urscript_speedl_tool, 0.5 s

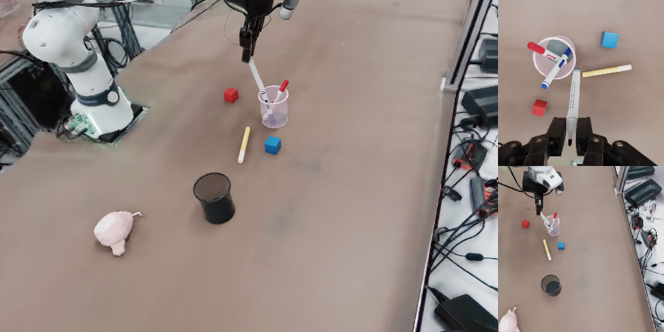R -59 493 843, -26 96 6, -31 -2 -95, 12. Camera 744, -9 74 67, 99 12 0

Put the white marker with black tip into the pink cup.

speedl(in_tool([0.005, -0.019, 0.000, 0.00, -0.02, -0.07]), a=5)
rq_move(254)
